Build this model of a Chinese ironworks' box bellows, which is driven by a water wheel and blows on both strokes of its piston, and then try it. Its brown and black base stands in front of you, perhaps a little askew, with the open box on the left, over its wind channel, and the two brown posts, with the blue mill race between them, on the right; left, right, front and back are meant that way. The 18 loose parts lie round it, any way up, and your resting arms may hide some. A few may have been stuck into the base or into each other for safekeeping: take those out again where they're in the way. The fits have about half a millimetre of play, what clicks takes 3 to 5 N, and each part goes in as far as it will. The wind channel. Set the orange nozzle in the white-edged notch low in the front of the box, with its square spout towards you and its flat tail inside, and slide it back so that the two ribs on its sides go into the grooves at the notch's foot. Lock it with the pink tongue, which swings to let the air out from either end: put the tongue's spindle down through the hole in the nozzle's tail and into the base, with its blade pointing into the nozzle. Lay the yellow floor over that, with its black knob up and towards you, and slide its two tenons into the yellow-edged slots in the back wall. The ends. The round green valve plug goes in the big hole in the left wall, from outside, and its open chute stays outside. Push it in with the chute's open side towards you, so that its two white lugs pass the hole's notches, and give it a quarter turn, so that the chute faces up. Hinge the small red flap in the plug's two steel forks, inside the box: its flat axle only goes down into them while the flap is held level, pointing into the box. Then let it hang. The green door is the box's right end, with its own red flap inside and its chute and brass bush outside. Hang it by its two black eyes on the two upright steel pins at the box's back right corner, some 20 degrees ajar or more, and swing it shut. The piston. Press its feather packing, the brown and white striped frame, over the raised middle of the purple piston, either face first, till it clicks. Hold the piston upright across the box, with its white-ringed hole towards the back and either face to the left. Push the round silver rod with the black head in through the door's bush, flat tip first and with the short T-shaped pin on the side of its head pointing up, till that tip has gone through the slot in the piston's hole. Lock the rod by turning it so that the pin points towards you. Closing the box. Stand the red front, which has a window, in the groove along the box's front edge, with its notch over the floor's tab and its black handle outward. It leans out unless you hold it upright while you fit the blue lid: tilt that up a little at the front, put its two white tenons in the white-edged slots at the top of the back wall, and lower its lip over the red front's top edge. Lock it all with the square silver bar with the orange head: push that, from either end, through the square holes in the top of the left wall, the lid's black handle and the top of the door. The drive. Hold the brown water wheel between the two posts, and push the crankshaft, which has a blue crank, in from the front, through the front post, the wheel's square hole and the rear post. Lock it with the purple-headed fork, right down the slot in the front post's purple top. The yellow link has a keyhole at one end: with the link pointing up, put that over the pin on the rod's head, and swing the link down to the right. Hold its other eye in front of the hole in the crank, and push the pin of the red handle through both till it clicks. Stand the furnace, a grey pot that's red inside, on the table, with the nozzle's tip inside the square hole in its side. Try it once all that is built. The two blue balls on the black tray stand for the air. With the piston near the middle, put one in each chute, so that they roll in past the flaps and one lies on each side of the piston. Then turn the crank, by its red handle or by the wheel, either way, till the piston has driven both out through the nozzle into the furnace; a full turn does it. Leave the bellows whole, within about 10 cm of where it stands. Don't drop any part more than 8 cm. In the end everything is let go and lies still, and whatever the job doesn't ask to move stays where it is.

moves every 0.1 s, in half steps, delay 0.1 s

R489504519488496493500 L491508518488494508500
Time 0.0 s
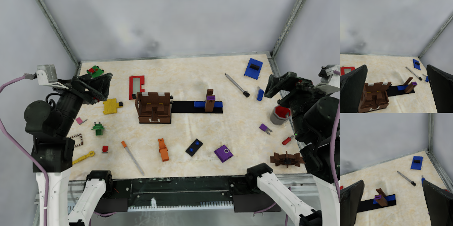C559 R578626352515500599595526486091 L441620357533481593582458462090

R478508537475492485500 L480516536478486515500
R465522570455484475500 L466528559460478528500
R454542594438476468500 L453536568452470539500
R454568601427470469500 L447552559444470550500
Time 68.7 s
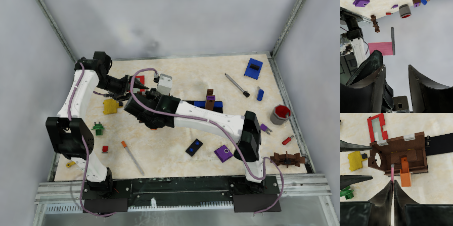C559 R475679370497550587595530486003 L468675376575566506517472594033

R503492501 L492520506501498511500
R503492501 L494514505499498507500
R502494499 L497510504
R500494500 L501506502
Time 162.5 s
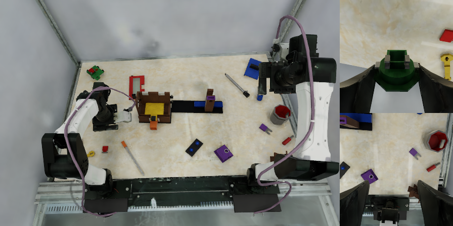C559 R581661366500584555600501500075 L414719367493599513500513401060

L501508524473564527490
L497520535479546521490
L495528545486532516490
L493530550493520512490
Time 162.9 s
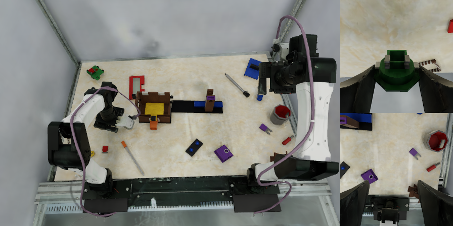C559 R581661366500584555600501500075 L415724371488599504475501403060

L494526556498512510490
L494518556503508510490
L494514556503506510490
L492506544503504510490
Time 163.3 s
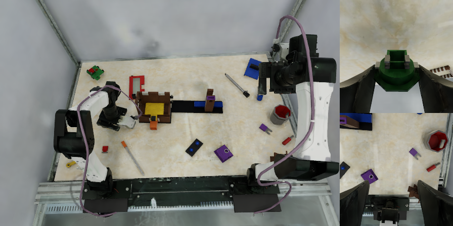C559 R581661366500584555600501500075 L416731377488599503471499404060

L492500533502504508490
L491492522502504508490
L492486515500504509490
L490486512500504509490
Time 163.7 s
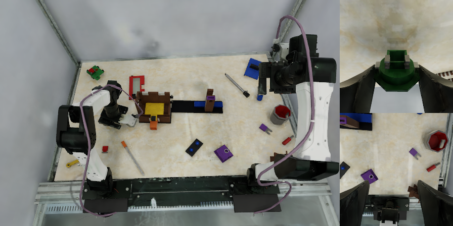C559 R581661366500584555600501500075 L416733380488599504471501404060

L489486510497504508490
L491488509497504508490
L491488509497502508490
L491490504497502508490
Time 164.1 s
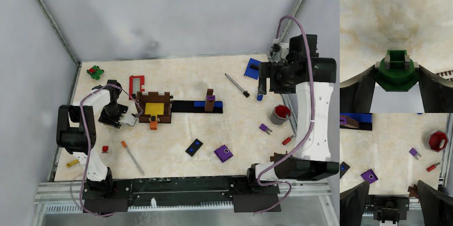C559 R581661366500584555600501500075 L415732382487599506470502405060

L492494497496502506490
L496498491495502504490
L498500492
L500500496
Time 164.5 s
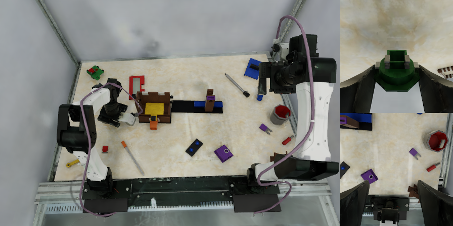C559 R581661366500584555600501500075 L414731382484599505470500405060

hold
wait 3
L503510501
L503516501
L503522501
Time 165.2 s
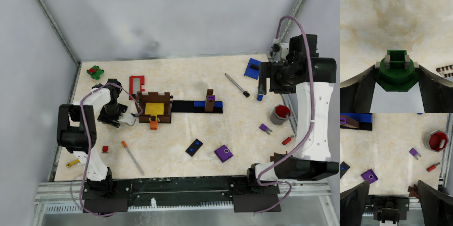C559 R581661366500584555600501500075 L414731381484599504469499405060

L500520500
L500522500
L501526497
L500528496
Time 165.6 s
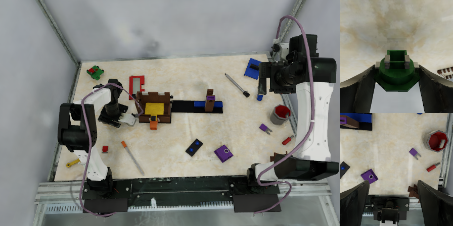C559 R581661366500584555600501500075 L415732382484599504469499405060

L499528494
L498524492
L499522494
L498520492
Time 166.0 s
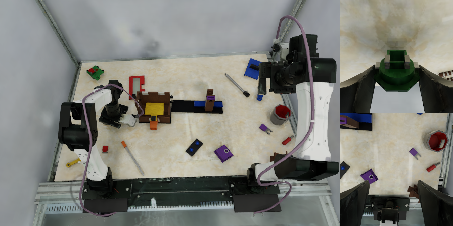C559 R581661366500584555600501500075 L415734382484599505469499405060

L498520492
L500518491
L500516491
L499516489
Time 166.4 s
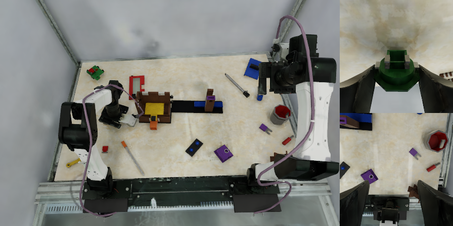C559 R581661366500584555600501500075 L415735382484599505469500405060

L499516489
L498512492
L499506498
hold
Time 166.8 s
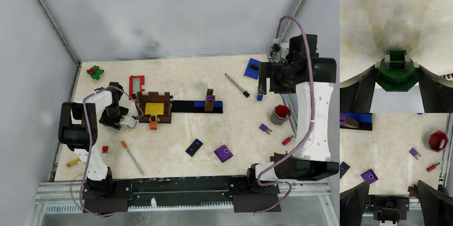C559 R581661366500584555600501500075 L415736381484599504469499405060

hold
hold
hold
hold
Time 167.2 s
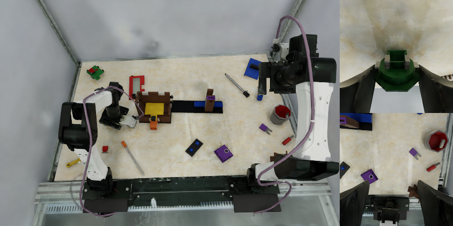C559 R581661366500584555600501500075 L415737381484599505469499405060

L501500497499498498524
L499500498499500498524
L501500497499500498523
hold
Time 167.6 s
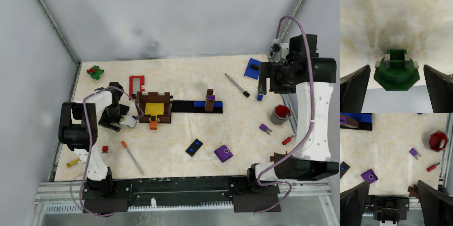C559 R581661366500584555600501500075 L415737381484599505469499405083

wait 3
L503476496
L505454496
L508432498
L509412505
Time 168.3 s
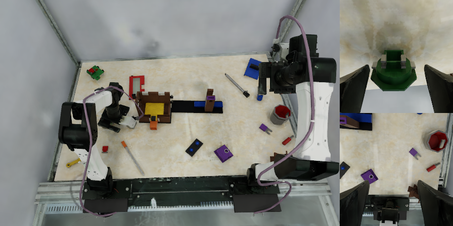C559 R581661366500584555600501500075 L414736380483599501469496405083

L509420509508498498500
L509442505506500499500
L506466499
L505474502
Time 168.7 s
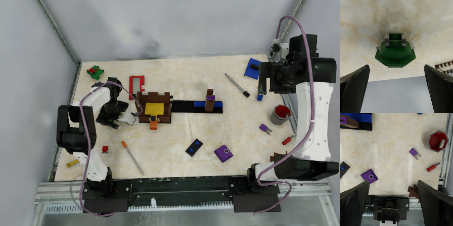C559 R581661366500584555600501500075 L415729380484599503469497405083

L505474506
L507474510506498499500
L505476511506498499500
L504480509506498499500
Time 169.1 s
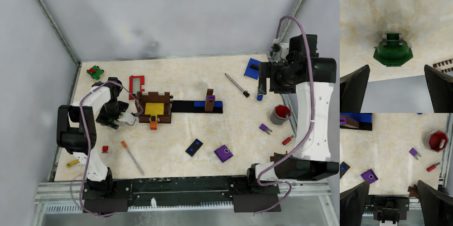C559 R581661366500584555600501500075 L415727381484599503469498405083

L500488504
L500496500
hold
hold
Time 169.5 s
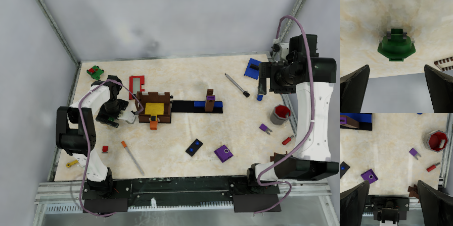C559 R581661366500584555600501500075 L416725381484599504470499405083

hold
L499488485500500500470
L498472470500500500470
L499460456500500500479
L497456444
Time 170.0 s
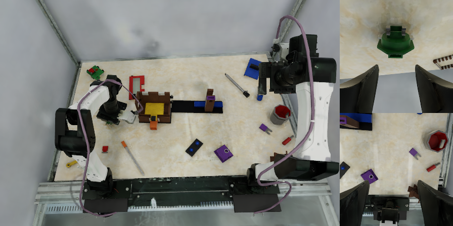C559 R581661366500584555600501500075 L416721380484598508470502405054

L494462434493496499500
L493470426488492499500
L490480434488480497500
L488488444486470494500
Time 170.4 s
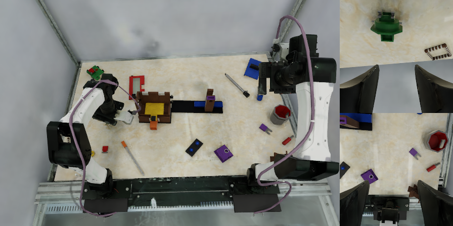C559 R581661366500584555600501500075 L415712373484598509472505404054

L485496456488452490500
L484494468491438487500
L482496477493422486500
L481502480491412482500
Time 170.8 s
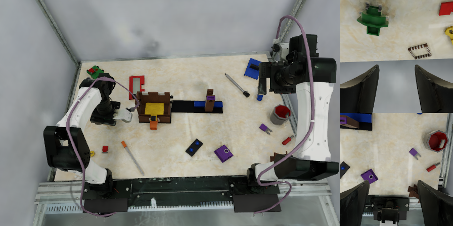C559 R581661366500584555600501500075 L413708369487599505496504400054

L487512482487406482500
L489516483487402482500
L493516486487402482500
L497516488487400482500
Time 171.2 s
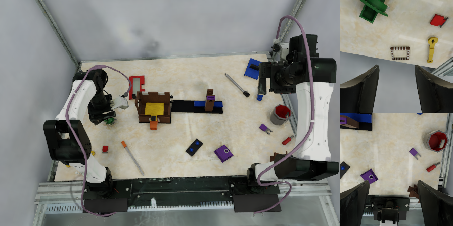C559 R581661366500584555600501500075 L410707368493600498539501408054

L498516492485400483500
L502518495486400485500
L504520498484400486500
L504520500481400485500
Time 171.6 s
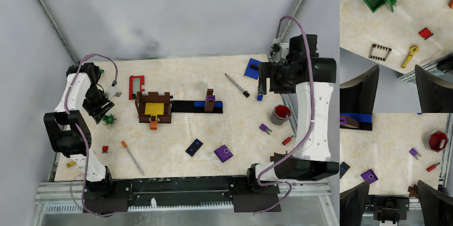C559 R581661366500584555600501500075 L409707369501600494576496436054

L504520505481400485500
L504522509481400485500
L505522511480400486500
L505522515478400486500
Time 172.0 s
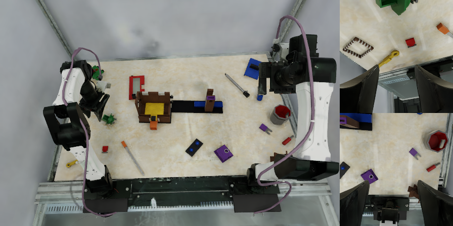C559 R581661366500584555600501500075 L408708371509599491597489477054

L505524520476400487500
L503524521476400487500
L502526523473400486500
L500526527473400486500
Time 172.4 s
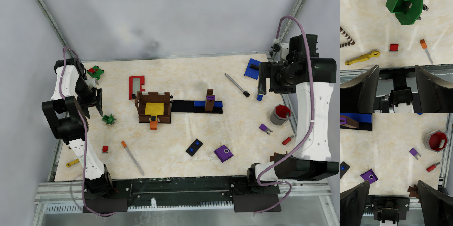C559 R581661366500584555600501500075 L407710375517598489596486524054

L497528530471402487500
L495530531471402485500
L492532533469404486500
L490536534469404486500
